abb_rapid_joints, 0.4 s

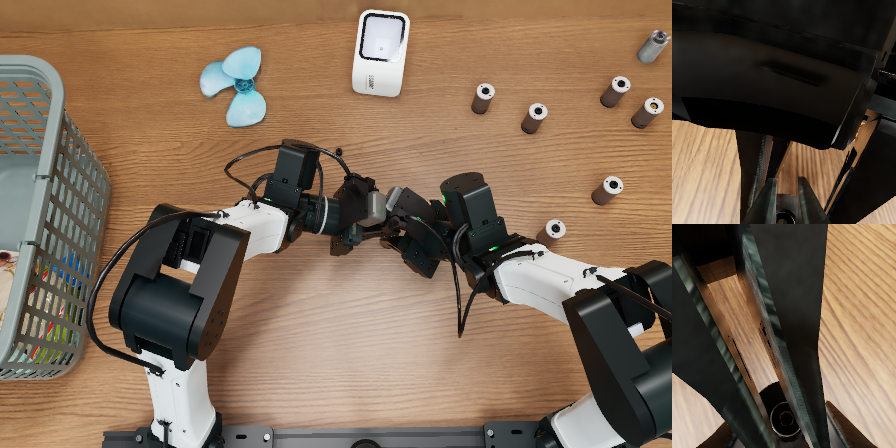R joints 23 99 37 13 -27 -28, 319 -34 44, 36 64 -68, 87 -49 0, 30. L joints -21 118 56 8 63 49, 319 -32 68, -7 -93 -36, -100 5 5, 7. Camera 33 29 902, 33 3 -94, -1 -100 -4
T_ROB_R: MoveAbsJ [23.1,99.1,37.5,12.5,-27.2,-28.1], vmax, fine, tool0;
T_ROB_R: g_MoveTo 29.7;
T_ROB_L: MoveAbsJ [-20.6,117.7,55.6,8.4,63.0,49.4], vmax, fine, tool0;
T_ROB_L: g_MoveTo 7.4;

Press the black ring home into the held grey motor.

T_ROB_R: MoveAbsJ [23.2,97.5,37.8,11.2,-26.6,-27.7], vmax, fine, tool0;
T_ROB_R: g_MoveTo 18.3;
T_ROB_L: MoveAbsJ [-18.7,112.2,57.8,-1.5,63.6,53.2], vmax, fine, tool0;
T_ROB_L: g_MoveTo 13.0;
